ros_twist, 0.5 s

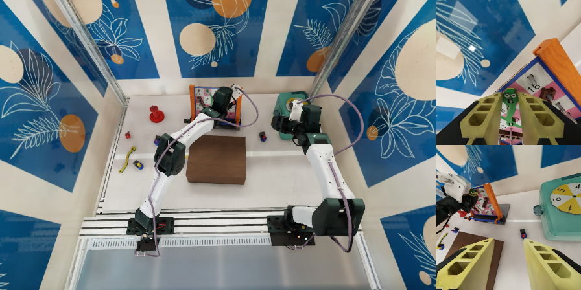R 380 -258 256, 77 31 -55, 14 -93 -34, 43. L 584 -33 215, 93 -13 -33, -33 -67 -66, 23. Camera -146 7 973, 50 0 -87, -2 -100 -1

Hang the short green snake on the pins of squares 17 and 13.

right_twist: {linear: {x: 0.000, y: 0.000, z: 0.000}, angular: {x: 0.00, y: 0.00, z: 0.00}}
right_gripper: {position: 0.044}
left_twist: {linear: {x: 0.014, y: -0.003, z: -0.006}, angular: {x: 0.00, y: 0.00, z: 0.00}}
left_gripper: {position: 0.000}
